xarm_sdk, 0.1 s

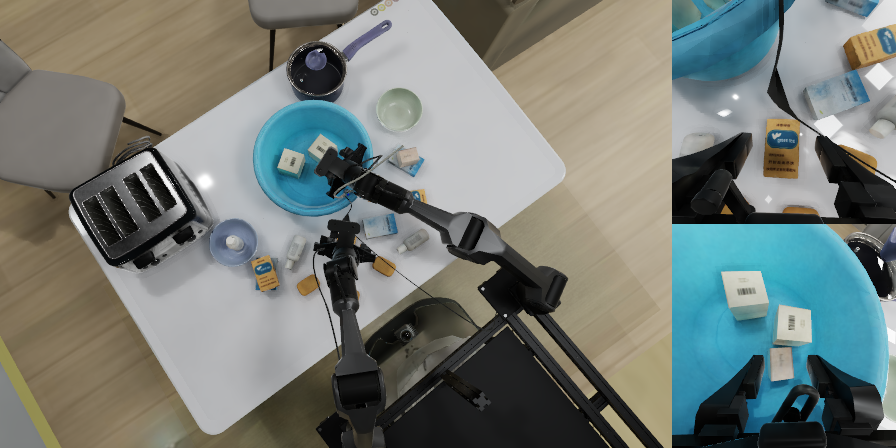R 583 -77 90, 57 -2 -82, 31 -92 24, 51. L 400 32 59, 26 -30 -92, -75 -66 0, 74. Camera 299 137 1258, 13 -10 -99, -61 -80 0
right.set_servo_cartesian([582.6, -76.9, 89.7, 163.9, -31.0, 27.3])
right.set_gripper_position(490)
left.set_servo_cartesian([399.6, 32.2, 58.9, -179.8, -23.4, -48.8])
left.set_gripper_position(712)

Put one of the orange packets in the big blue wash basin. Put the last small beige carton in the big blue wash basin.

right.set_servo_cartesian([565.9, -88.6, 133.2, 165.8, -30.9, 30.6])
right.set_gripper_position(623)
left.set_servo_cartesian([399.6, 32.2, 58.9, -179.9, -23.5, -48.7])
left.set_gripper_position(714)
